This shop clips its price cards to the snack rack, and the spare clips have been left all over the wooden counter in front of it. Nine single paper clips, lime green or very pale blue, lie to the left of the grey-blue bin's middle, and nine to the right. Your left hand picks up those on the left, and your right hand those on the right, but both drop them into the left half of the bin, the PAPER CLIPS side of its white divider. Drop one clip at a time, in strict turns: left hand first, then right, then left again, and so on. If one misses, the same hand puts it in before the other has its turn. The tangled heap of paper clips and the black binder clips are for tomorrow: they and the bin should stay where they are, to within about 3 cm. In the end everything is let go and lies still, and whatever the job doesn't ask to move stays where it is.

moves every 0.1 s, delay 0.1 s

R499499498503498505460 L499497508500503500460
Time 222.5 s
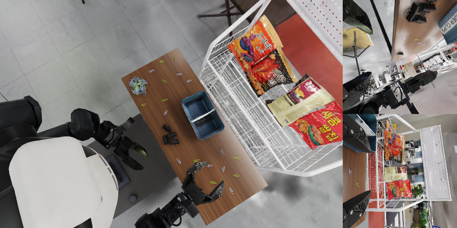C580 R550705230578513561560508420092e430683139 L475733229576526440492413452092e356680247

R497498495505496510460 L498494516501505501460
R497495490507493516460e517490470 L498489536505507503460
R495494488509491522460e526487462 L497484547506510505460e512515559
R495494487505491523465 L501483552509508506463e517514558
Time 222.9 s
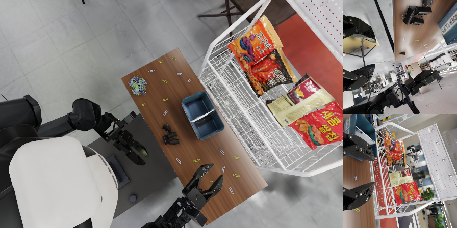C580 R548705229572520567562525426056e432681135 L473731234570529435491413452058e357683253

R494495488503492524475 L501486549511505508473
R495494491498495521486 L503487535508502507484
R496497492494497518495e538501490 L505490527507500505494
R496498497492498514500e537502493 L504492519505499504500e506500526
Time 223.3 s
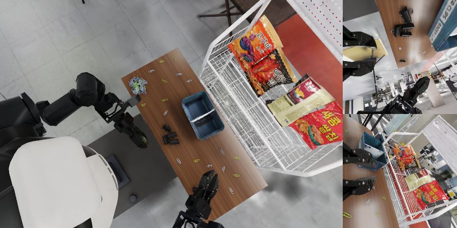C580 R543704225551542575554553434023e445680126 L473726252560545434497419442023e367689270

R497503498490500511500 L502496517504499504500
R497502501490501508500 L501497517505499505500
R496503502490500506500 L502496516505499506500e503496527
R494505505489500506500 L502496517505498506500e503495526
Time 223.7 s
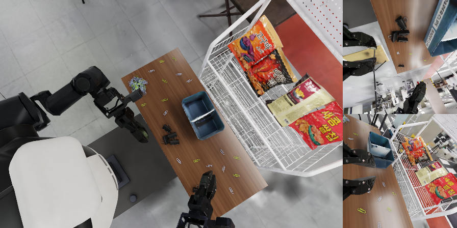C580 R541705224544558569545552428022e457681125 L474724258558553438503422437022e369689279

R494507506487501506500 L502497515506498506500
R492509508484501506500 L503497515507497507500
R490511510482501506500 L503497517507497508500e493480544
R490513512481501505500 L503496521510495512500e496475551
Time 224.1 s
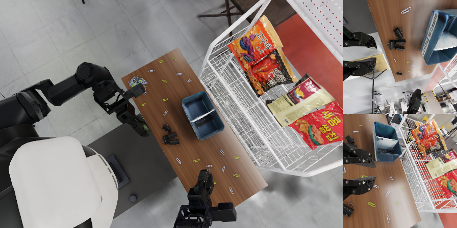C580 R538709226538577552538538416022e474680127 L475722266554565446514430430022e370685291

R490513512481501504500e550492516 L503497525515493516500
R491512511484501503500e543490514 L507496523517491517500
R492512508487501502500 L509498525518489518500
R492511508489501502500 L509499520517490516500
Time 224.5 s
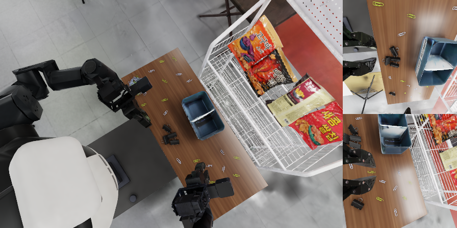C580 R535714229535589530533518407022e493676133 L477722278541586471540454421022e374678308

R494511505489500501500e557454503 L510500516515490514500e533494519
R495512503489500501500 L510502511513491511500e530479533
R496511503489500501500 L508505512513492509500
R496512504490501500500e538466525 L507508511512493509500
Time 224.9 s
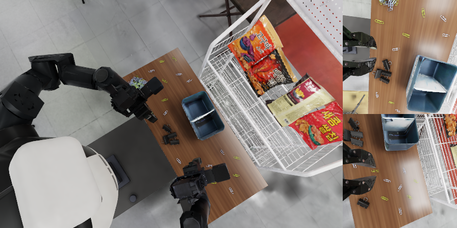C580 R532718232532593516532505405022e512662136 L481723285526596495559480422022e387673317

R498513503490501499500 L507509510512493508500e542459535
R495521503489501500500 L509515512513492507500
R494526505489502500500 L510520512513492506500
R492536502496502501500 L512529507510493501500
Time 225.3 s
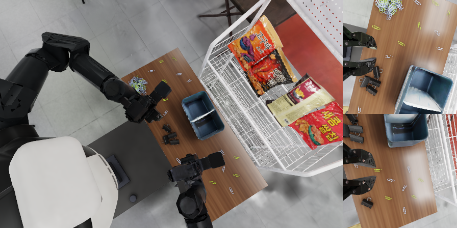C580 R530725234531595502529492405022e524653147 L484728290515598514570499429022e402661329

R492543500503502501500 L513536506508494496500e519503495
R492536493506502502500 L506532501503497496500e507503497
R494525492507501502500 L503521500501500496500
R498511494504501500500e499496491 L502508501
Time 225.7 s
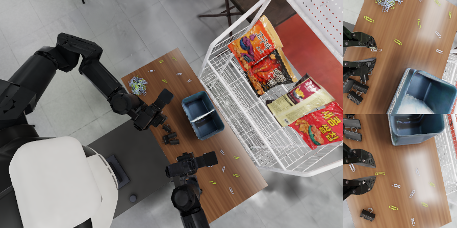C580 R527739235530595506527498404022e524654150 L489739291519596523575501433022e410660328

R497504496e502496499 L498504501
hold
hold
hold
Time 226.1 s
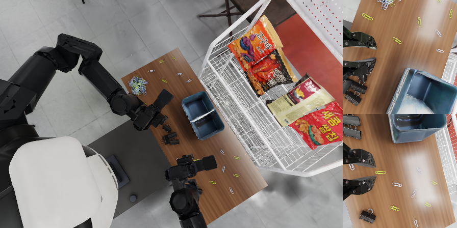C580 R527740233530595508526500404022e523653147 L489741291520595523575500433022e409661328

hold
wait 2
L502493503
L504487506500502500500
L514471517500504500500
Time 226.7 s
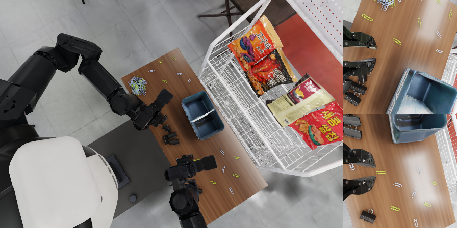C580 R527741233530595508527500404022e524653147 L489740292520595523574500433022e409659329

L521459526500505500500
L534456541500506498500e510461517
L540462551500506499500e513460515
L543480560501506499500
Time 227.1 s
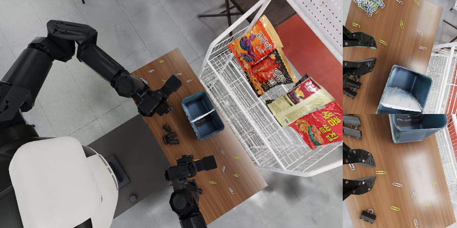C580 R527741233530595508527500404022e524653147 L498727303521596519568500427022e412649333

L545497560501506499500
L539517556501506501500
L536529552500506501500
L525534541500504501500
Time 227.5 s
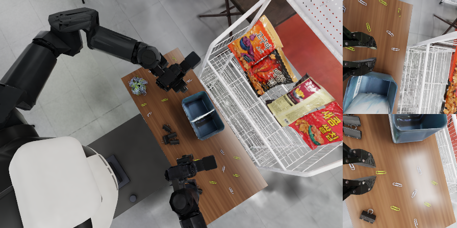C580 R527741233530595508527500404022e524653147 L514726322524596517561499421022e420642334

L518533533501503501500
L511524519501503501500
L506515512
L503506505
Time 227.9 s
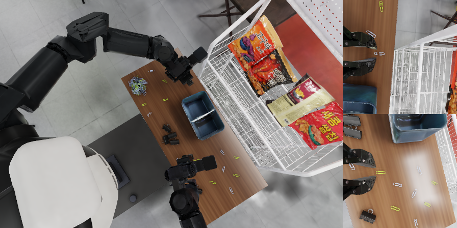C580 R527741233530595508527500404022e524653147 L523740336524596516556500417022e432643328

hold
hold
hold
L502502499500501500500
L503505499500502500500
